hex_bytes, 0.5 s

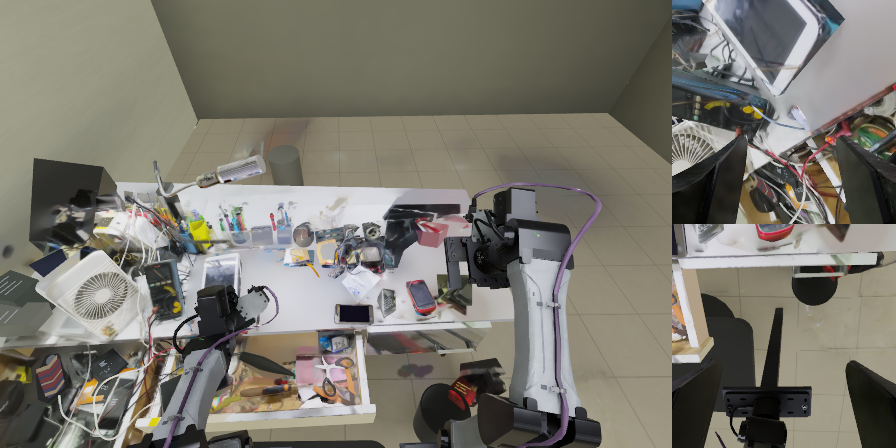R 281 582 371, -2 89 46, 100 1 1, 87. L -326 767 402, -22 64 74, 50 72 -48, 63. Camera 886, -1 73 69, 100 1 0

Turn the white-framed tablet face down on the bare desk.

80080080080080080000074992F9EF93A900B37499
